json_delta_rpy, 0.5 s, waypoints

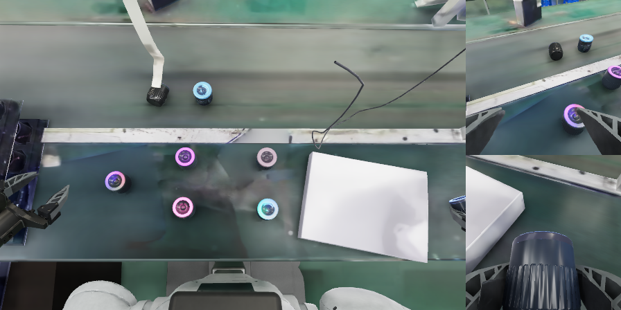R 225 -655 55, 60 22 -77, 35 -94 0, 58. L 256 417 204, 76 -27 -59, -35 -94 -3, 79. Camera 150 -7 847, 27 0 -96, 1 -100 0

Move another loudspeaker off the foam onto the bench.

{"right": {"position": {"x": 1.5, "y": -0.2, "z": -26.5}, "rotation": {"roll": 0.0, "pitch": -0.2, "yaw": -0.1}, "grip": 0.22}}
